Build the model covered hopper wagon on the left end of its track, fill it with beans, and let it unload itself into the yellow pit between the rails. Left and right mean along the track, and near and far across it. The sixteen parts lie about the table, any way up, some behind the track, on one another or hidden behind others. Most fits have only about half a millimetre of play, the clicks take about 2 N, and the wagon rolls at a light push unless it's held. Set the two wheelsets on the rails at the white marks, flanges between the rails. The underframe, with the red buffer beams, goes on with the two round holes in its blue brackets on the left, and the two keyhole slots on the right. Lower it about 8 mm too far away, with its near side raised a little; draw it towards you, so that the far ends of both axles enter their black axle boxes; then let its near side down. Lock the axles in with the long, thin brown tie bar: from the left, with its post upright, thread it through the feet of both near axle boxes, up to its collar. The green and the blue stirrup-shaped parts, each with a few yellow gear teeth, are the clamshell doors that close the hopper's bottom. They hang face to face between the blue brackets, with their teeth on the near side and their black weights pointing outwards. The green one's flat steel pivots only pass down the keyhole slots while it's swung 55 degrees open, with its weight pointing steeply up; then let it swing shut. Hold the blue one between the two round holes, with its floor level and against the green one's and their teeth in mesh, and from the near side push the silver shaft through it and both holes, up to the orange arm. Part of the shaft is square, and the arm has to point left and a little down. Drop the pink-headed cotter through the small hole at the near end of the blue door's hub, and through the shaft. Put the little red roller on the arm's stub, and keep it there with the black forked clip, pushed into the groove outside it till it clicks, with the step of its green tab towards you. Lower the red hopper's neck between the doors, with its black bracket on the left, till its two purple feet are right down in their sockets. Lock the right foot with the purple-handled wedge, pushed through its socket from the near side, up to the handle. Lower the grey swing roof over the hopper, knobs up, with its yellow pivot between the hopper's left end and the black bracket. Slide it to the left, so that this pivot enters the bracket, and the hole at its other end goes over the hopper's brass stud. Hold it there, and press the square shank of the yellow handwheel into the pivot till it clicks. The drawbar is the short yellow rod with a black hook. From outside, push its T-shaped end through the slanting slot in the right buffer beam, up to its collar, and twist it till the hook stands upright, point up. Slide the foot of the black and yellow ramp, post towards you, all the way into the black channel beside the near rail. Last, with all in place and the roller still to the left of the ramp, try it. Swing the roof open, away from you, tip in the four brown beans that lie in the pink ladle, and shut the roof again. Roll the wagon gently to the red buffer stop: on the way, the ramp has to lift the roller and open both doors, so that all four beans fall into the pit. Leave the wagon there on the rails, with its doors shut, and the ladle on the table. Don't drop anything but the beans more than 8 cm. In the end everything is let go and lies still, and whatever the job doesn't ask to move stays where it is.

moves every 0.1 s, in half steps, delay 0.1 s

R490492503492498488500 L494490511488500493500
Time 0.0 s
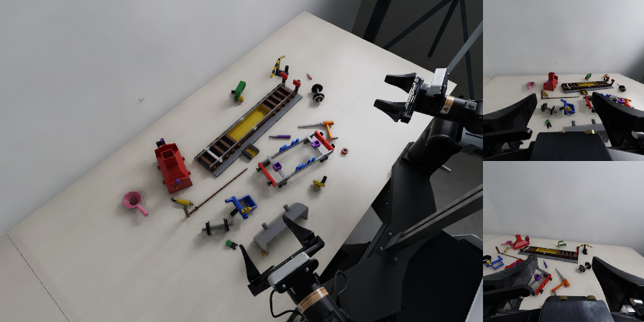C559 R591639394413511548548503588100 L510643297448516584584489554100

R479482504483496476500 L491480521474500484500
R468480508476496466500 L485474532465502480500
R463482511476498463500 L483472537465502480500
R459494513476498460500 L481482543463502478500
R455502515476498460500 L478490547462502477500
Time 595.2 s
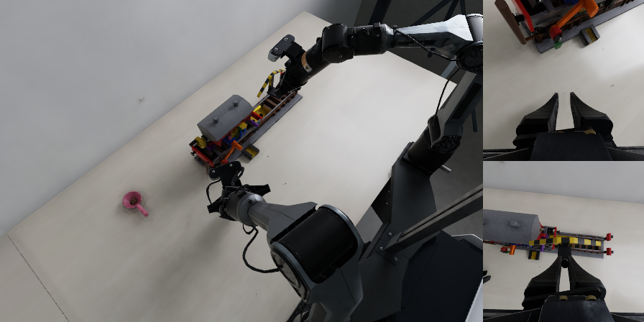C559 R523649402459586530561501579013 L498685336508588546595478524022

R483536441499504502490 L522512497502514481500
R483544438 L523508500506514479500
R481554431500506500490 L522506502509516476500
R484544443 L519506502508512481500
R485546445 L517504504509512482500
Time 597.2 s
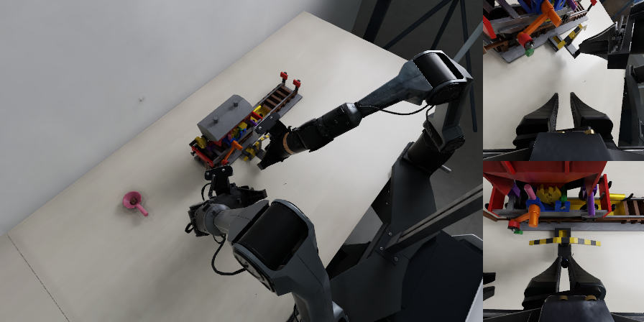C559 R516681371462586534568502573013 L503683339542570558587452495022

R499524492
R499526492
R501524493
R502518491
R503512493
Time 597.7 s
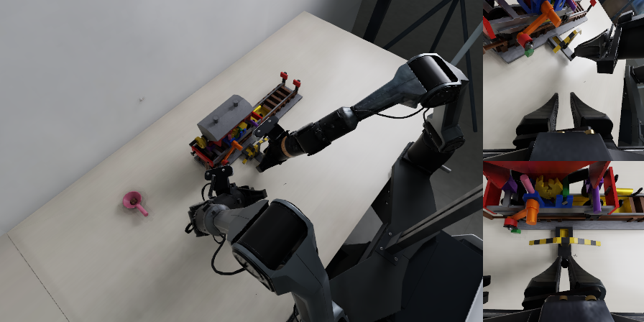C559 R515685371462586534569502573013 L503683339542570558587451495022

R502508494
R502506494
R502506494
R502506494
R502506494
R502504497
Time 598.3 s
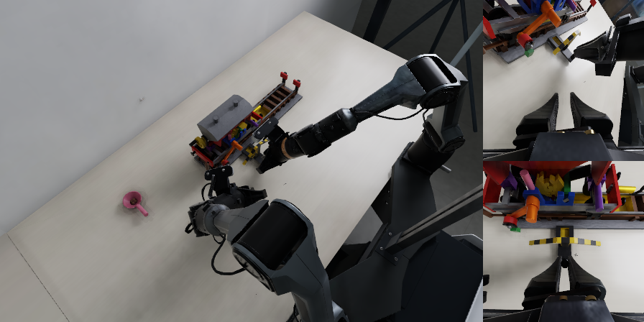C559 R515686370462586534568501573013 L503683339542570558587451495022

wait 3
R498502506
R497502510
R497500510
R497498507
R497498507
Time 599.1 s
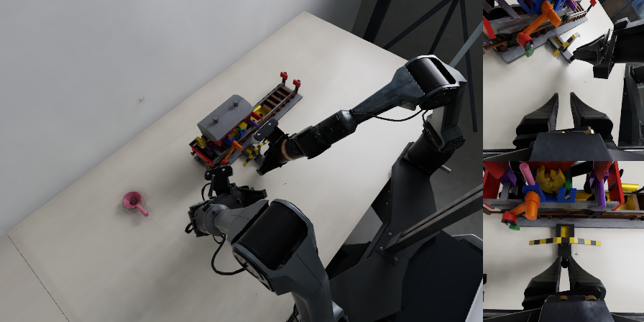C559 R515686370462586534568501573013 L503683339542570558587451495022

R497498507
R497498507
R496498505
R496498502
hold
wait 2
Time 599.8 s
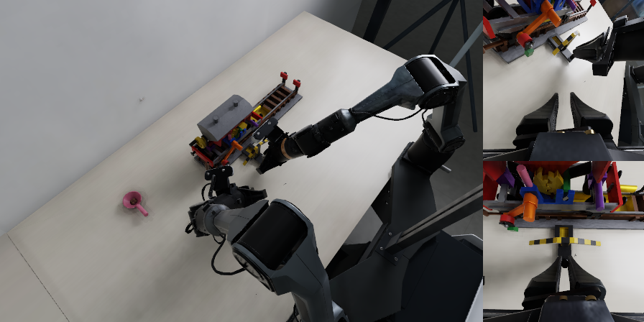C559 R515686370462586534568501574013 L503683339542570558587451495022

hold
R496496502499502502490
R492496504
R493496502
hold
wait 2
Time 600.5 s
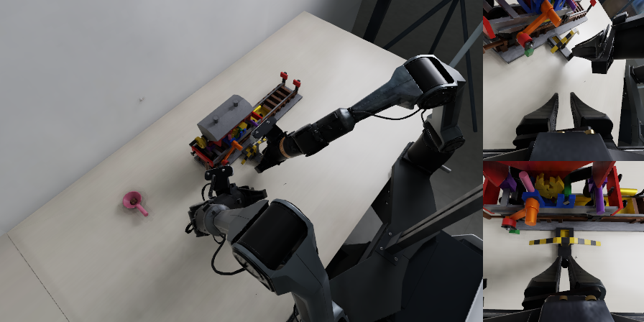C559 R514686371462586534568501573013 L503683339542570558587451495022

hold
R498500503
R494500508
R490500512
R488498516
R491498511
R493500509
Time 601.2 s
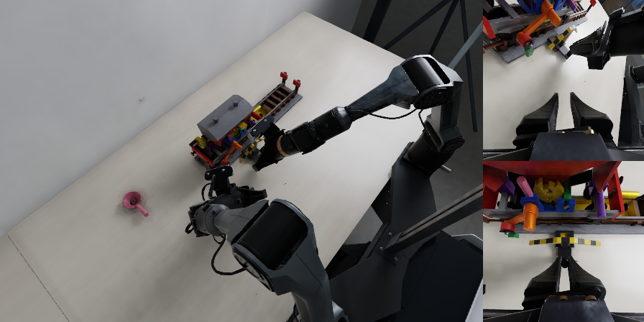C559 R512686373462586534568502573013 L503683339542570558587451495022

R491500511
R493498509
R493498509
R491500511
R494500511
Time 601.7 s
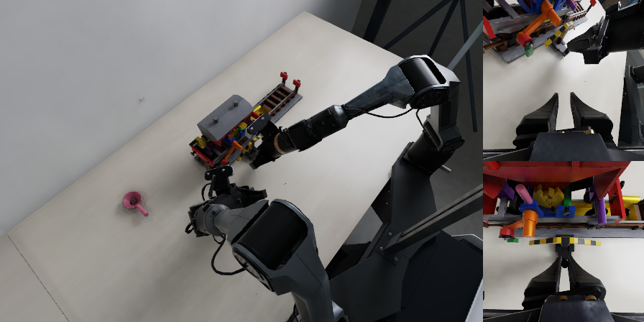C559 R510686374462586533568502573013 L503683339542570558587451495022

R493498509
R493500509
R495500509
R493498509
R491498511
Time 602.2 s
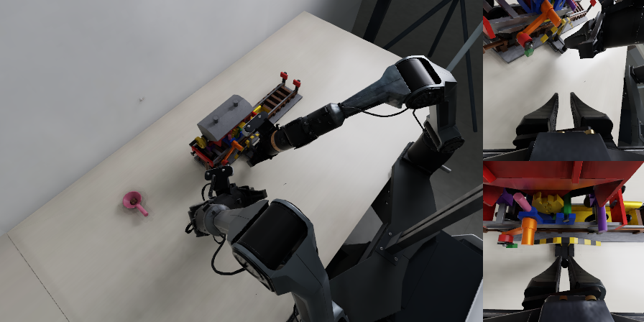C559 R508686376462586533568502573013 L503683339542570558587451495022

R493500509
R498500506
R499500504
R499500504
R499500504
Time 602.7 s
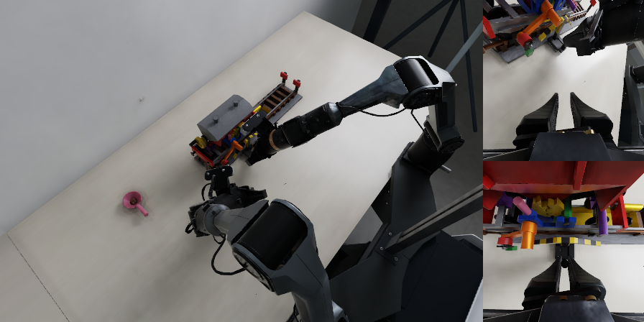C559 R508686377462586533568501573013 L503683339542570558587451495022

R499498504
R499500504
R499500504
R499500504
R499500504
hold
hold
hold
R500500500
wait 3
R500500500500500500514
R500500500500500500514
R500500500500500500511
R502500494
R502500491
R502500491
